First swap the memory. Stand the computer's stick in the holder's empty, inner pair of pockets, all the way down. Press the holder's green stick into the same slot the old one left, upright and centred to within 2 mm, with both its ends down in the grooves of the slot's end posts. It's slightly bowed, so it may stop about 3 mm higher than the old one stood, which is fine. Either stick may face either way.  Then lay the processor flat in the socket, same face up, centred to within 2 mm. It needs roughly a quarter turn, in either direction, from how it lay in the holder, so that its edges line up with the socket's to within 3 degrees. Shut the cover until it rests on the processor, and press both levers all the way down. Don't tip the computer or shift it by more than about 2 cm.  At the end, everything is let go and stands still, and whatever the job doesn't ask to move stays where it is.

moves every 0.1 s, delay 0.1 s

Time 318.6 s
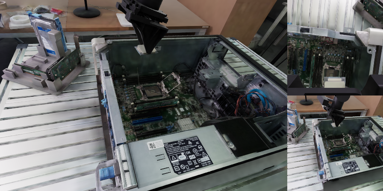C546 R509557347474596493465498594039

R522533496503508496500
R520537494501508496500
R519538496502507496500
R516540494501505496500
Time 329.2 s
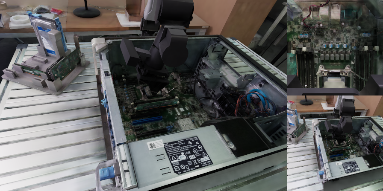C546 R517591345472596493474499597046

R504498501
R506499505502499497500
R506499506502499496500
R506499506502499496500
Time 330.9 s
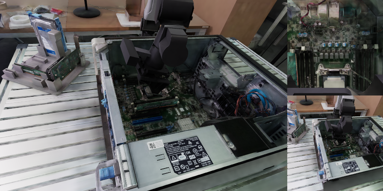C546 R518591345473596494475500597050

R498498498
R497499498
R498499498
R499499498
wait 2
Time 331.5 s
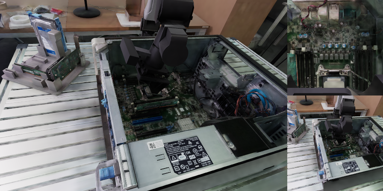C546 R517591345472596493475500597050

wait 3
R500495500
R500489500
R501479502500500501495
R502472504500500503495
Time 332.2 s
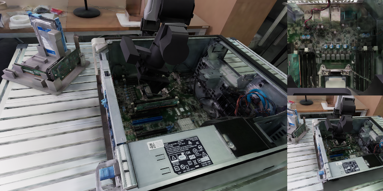C546 R517588344472596492475501597047

R504463507500500506489
R506456510500500509493
R506461512501500509490
R503469513501501508500
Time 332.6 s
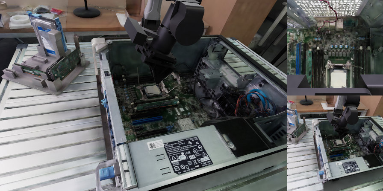C546 R519574343467593486472504596035

R498485513503503506500
R497498512505503504500
R498503509504503502500
R499504507503502501500
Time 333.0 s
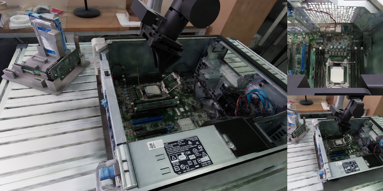C546 R519570345462592487473502596030

R500504504502502501500
R501505504
R501504503
R501504503
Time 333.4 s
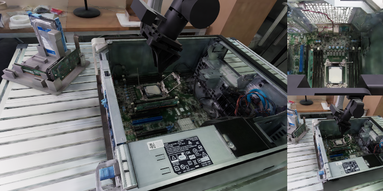C546 R519570346461591488474502596030

R500504502
R500504502
R500504501
R500504501
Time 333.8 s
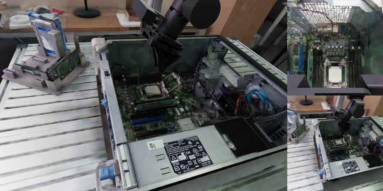C546 R519570346461591488475502597030

R500504501
R500504501
R500504501
R500503501
R500502501
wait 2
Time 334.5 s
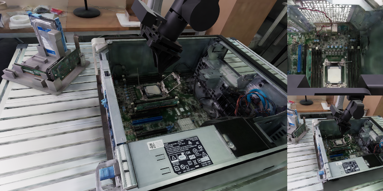C546 R519571346461592489475501597030

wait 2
R512500503500500500493
R523500506500500500493
R536500511500500499486
R540499513501501499494
R527499510501503499494
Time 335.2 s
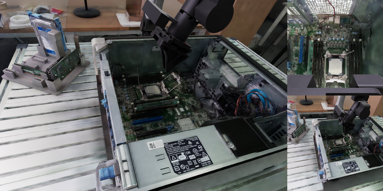C546 R529571349462591488471501596006

R527501510500504499500
R531501508499504499494
R524499505498504499494
R519512502499503499496
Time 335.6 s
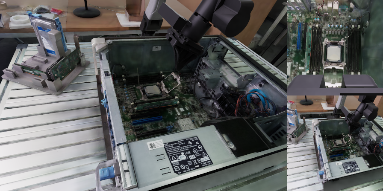C546 R538573353461591489470498596000

R510524498498504499500
R502529496498504499500
R498531494498503499500
R493510488496502498500
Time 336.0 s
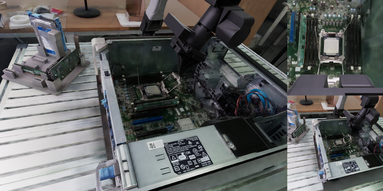C546 R540581355459591493472495596000

R490491485495502497500
R480482483495502498500
R472478481495502499500
R465477479494502501500
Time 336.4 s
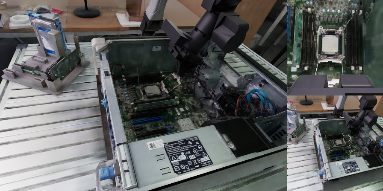C546 R539580354463593494472496596000

R461480478494501502500
R463486480495500502500
R469487482495498501500
R472491482495497500500
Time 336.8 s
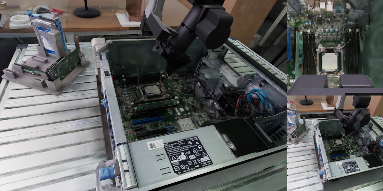C546 R526579351461592495476496597000

R473494482494497499500
R473499483494497499500
R474504485495497499500
R478509486496497499500
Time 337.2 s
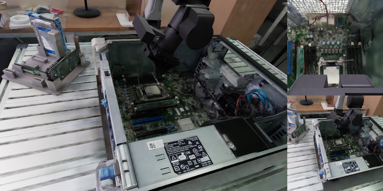C546 R518581348461592493476497597000

R482511486496497499500
R488509488496498499500
R492511490497498499500
R494512491497498499500
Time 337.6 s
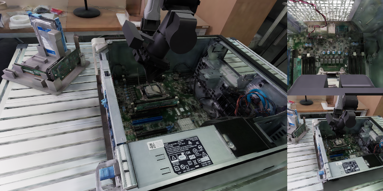C546 R513584346461592492475498597000

R494512491
R494511492
R496506492
R497505493
